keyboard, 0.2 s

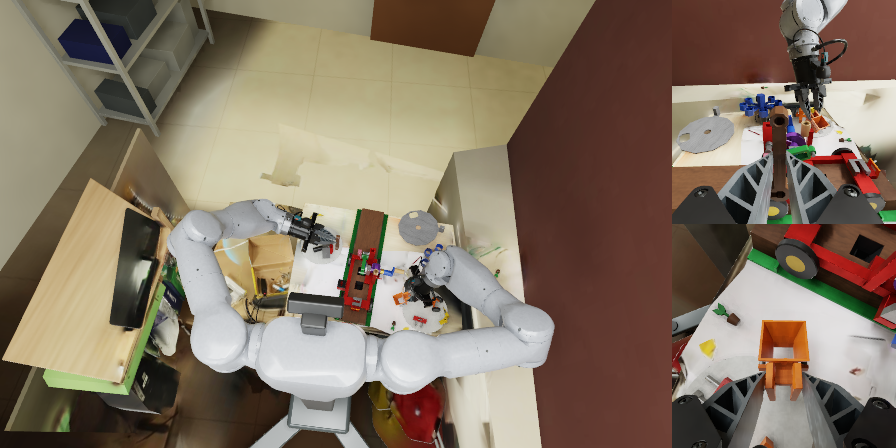R 270 1280 418, -33 94 -9, -26 0 97, 24. L 16 1171 570, 94 26 -21, -22 0 -98, 9. Camera 1355, 2 88 48, 100 -2 0

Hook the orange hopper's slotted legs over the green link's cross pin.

R> a1 f3 w1 j1 x24 L> x9
